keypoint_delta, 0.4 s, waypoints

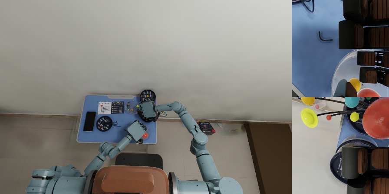R 64 1205 448, 52 70 49, 84 -33 -43, 137, tips -79 -45 123, -121 -198 98, -97 -212 92, -14 -81 61, 5 -92 53. L -39 1245 290, -34 94 6, 38 8 92, 17, tips -72 82 100, -70 110 106, -45 115 102, -12 82 62, 8 92 53. Camera 1285, 1 91 42, 100 -2 0

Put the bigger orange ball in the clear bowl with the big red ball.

R500500500496501502504498498t500499500m500500500r500500500l500500500 L500500501504501510496499489t499498502i499503502m496511506r500500500l500500500
